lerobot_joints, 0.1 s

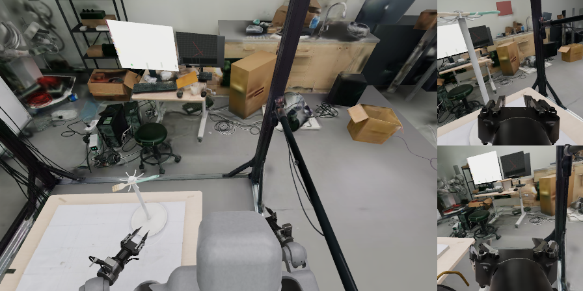R joints -96 64 48 127 35 -27 -14, 437 -249 169, 88 32 -34, 28 -95 -16, 88. L joints 120 -68 -79 -132 -32 7 42, 322 326 230, 87 -37 -31, -44 -88 -18, 38. Camera -96 16 1249, 68 -5 -73, -5 -100 2
{"right_j1.pos": -95.6, "right_j2.pos": 63.6, "right_j3.pos": 47.9, "right_j4.pos": 127.2, "right_j5.pos": 35.3, "right_j6.pos": -27.3, "right_j7.pos": -14.2, "right_grip.pos": 100, "left_j1.pos": 119.7, "left_j2.pos": -68.3, "left_j3.pos": -78.8, "left_j4.pos": -132.1, "left_j5.pos": -31.6, "left_j6.pos": 7.0, "left_j7.pos": 41.7, "left_grip.pos": 43}

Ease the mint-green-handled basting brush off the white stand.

{"right_j1.pos": -91.9, "right_j2.pos": 61.8, "right_j3.pos": 44.0, "right_j4.pos": 129.9, "right_j5.pos": 41.1, "right_j6.pos": -31.6, "right_j7.pos": -8.3, "right_grip.pos": 100, "left_j1.pos": 117.6, "left_j2.pos": -67.2, "left_j3.pos": -81.5, "left_j4.pos": -128.8, "left_j5.pos": -34.3, "left_j6.pos": -0.2, "left_j7.pos": 46.4, "left_grip.pos": 43}
